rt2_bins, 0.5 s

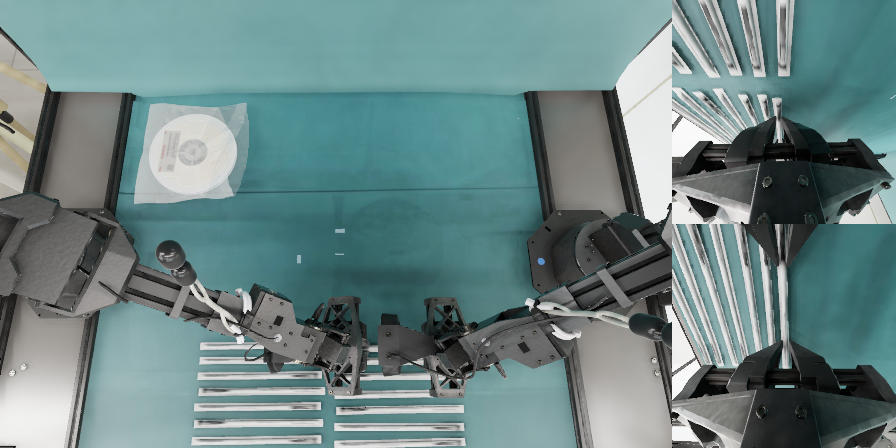R -146 -176 20, -1 11 -99, 100 0 0, 6. L -149 -59 21, 0 -40 -92, 100 0 -1, 7. Camera -156 -16 796, 29 1 -96, 1 -100 -1

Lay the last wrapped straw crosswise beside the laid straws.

0 128 128 128 128 128 128 236 128 129 128 128 128 128 235
